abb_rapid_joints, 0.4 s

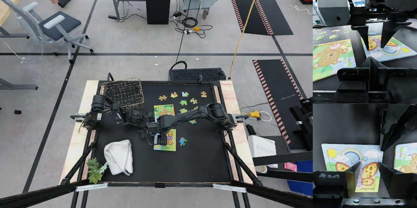R joints 8 128 98 -55 1 12, -56 -19 21, 0 8 -100, 100 -7 0, 43. L joints 4 123 31 70 17 8, -24 26 14, -24 -90 -36, -96 26 -1, 0. Camera -247 14 910, 42 0 -91, 0 -100 0
T_ROB_R: MoveAbsJ [8.0,128.5,97.7,-54.6,0.9,11.5], vmax, fine, tool0;
T_ROB_R: g_MoveTo 42.7;
T_ROB_L: MoveAbsJ [4.2,123.0,31.0,69.9,17.3,8.1], vmax, fine, tool0;
T_ROB_L: g_MoveTo 0.0;

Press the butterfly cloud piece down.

T_ROB_R: MoveAbsJ [8.0,127.7,97.0,-53.4,1.1,11.6], vmax, fine, tool0;
T_ROB_R: g_MoveTo 22.1;
T_ROB_L: MoveAbsJ [4.1,123.1,31.0,69.1,17.2,8.1], vmax, fine, tool0;
